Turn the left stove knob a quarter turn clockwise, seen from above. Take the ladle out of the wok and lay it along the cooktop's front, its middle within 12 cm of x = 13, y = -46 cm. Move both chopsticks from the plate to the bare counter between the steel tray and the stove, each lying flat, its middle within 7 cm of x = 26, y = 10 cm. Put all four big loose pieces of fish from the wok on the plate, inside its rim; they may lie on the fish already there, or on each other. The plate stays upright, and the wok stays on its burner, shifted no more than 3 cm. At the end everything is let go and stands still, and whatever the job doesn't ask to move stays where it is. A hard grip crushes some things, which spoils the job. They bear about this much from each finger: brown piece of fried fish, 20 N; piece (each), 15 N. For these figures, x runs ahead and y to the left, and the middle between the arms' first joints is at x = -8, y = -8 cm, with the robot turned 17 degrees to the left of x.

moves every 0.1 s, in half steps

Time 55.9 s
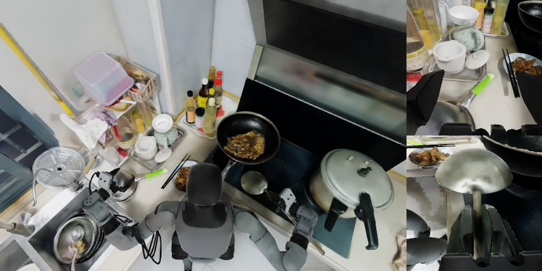C555 R577714324436540565570497571010e578692257 L426700338549525583586496450082e435708276

R518592511478480477492
R519590513480480481492
R514584510485486486492
R509578505488490490492
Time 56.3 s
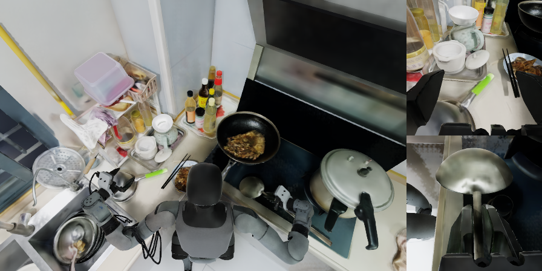C555 R579729327435554553562497579010e584694265 L426700338549525583586496450082e435708276

R506564497493496495492e512510522
R504550497e509502519
R500526498
R498508502
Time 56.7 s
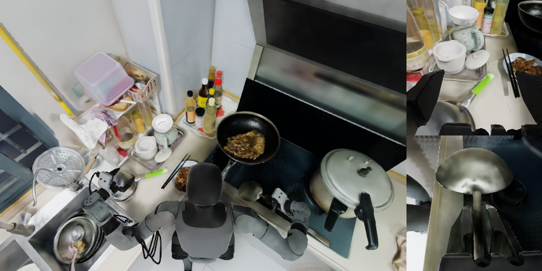C555 R579737326435557551561498580010e585695267 L426700338549525583586496450082e435708276

hold
R501498504
R501498504
hold
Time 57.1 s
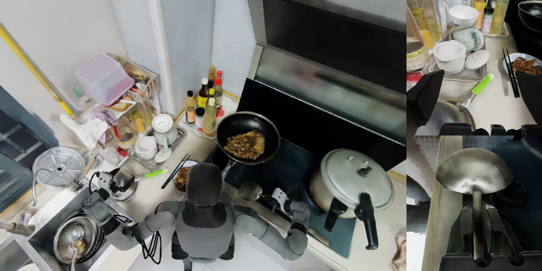C555 R579737326435556551560498580010e585695268 L426700338549525583586496450082e435708276

hold
hold
R498498502502500502526 L510508500494500501494
R498498502502498502526 L520518501490502504494
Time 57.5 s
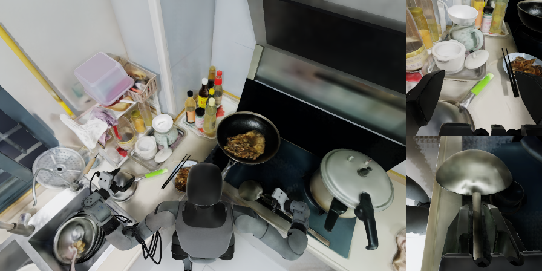C555 R579737327435555551560497580022e585695268 L427701338550527583586495450079e435708275

R500500500500498500520 L528524499487504504491
R501502496 L529528501485504505494e506486479
R500480500500500500500e504470501 L535532500481504505491e506480475
R501458504502502502500e504458499 L545534500480506503493
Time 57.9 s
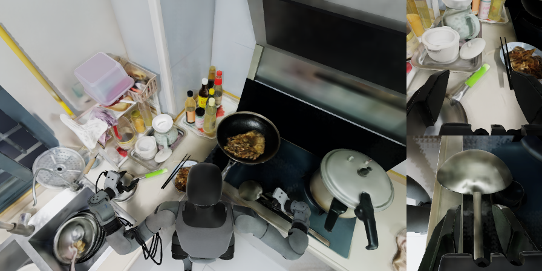C555 R580736326434556550560499580034e586694268 L432706338550537578586493449068e436706272

R501422526516504507500 L551534501481506505490
R502400544528506511500 L551538501479506506494
R506384568542508517500 L553540499475506506491
R506378582548508520500 L555544499471506507494
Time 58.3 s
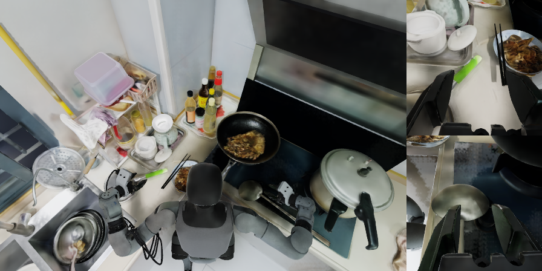C555 R580719334433542561563490577034e587689269 L440712339550549571584491447057e436705271

R507382600551508526500 L557546498469508507491
R511390608551508526500 L557546498469508507493
R508410616541508527500 L549544500473506507490
R507428621531508529500 L541540501476504504493
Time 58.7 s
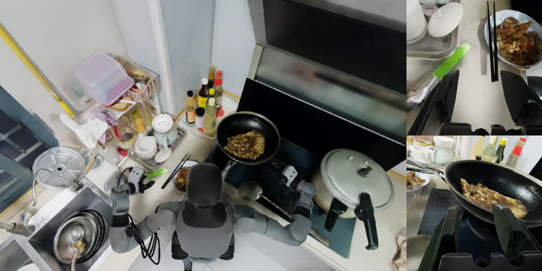C555 R580699354430511571567476570034e590692281 L449719339550563560583487445046e434703274

R501460622504508526505 L537538502478504504491
R499488620482506523505 L536538500478504504494
R494526605450506507505 L532534496480504503495
R491552591432506494500 L529530493484502503500e492486512
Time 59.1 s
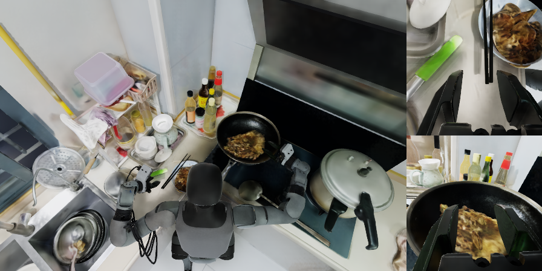C555 R578692375430507571570488570040e590692300 L455725340548571552582484445038e432703278

R496574558422508471500 L527528493487500504500e493482505
R500578535422508459500 L530524495488502502500
R505574507430506449500 L524514498492502501500
R510560496442506449500 L517512495492502499500
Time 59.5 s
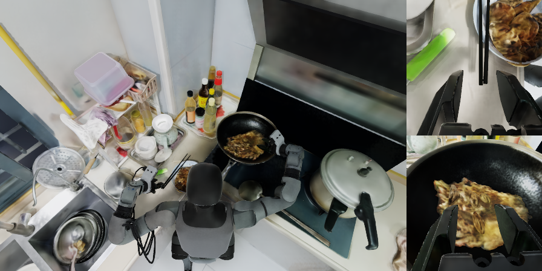C555 R576702383438549561570500571040e587685312 L458728339546575547583483446037e431701280

R510550488455506453506 L513510494492500501500e494480503
R506534487466506457506 L513510496492500501500e494474503
R505520491481504473500 L512502500
R504506497493502485500 L507496505
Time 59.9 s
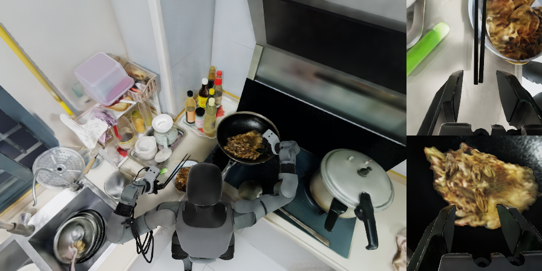C555 R576709381451571550571500570046e586682315 L460730338545578544582482446037e430698280

R504496501
R503492504
R503490504
R503492504
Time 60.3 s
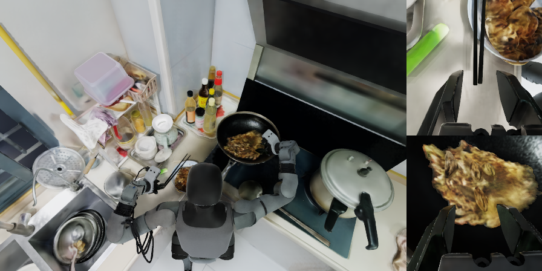C555 R576709381452572550571499570046e586682315 L461730339545578544582482446037e430698280

R500492502
R500494502
R500496502
hold
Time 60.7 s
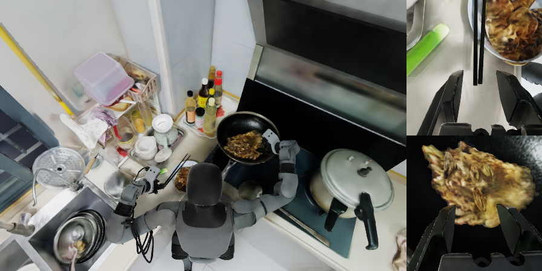C555 R576709381452572551571498570046e586682315 L461730339546577544582482446037e430698281

hold
hold
L507514507497502505500
L515526514495502509500
L522536519494502511495
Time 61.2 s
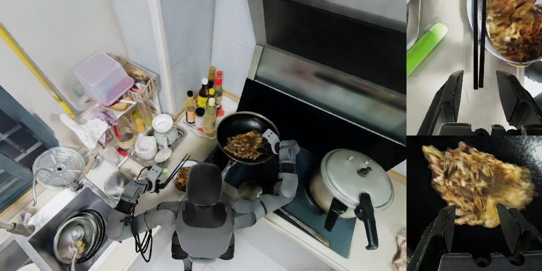C555 R576709381452572551571497570046e586682315 L462732340543580542582484446036e429696284

L522538519492502510495
L521534517492502510494
L517530515493500507500
L512518508496498503482
